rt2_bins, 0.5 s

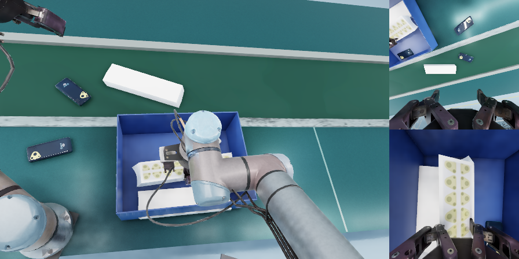R 283 -32 86, 0 0 -100, 91 42 0, 55. L 375 366 430, 51 0 -86, -1 100 0, 87. Camera 22 -3 862, 47 -2 -88, 26 -95 16

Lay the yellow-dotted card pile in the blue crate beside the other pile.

0 128 128 128 128 127 127 211 128 128 128 128 128 128 1
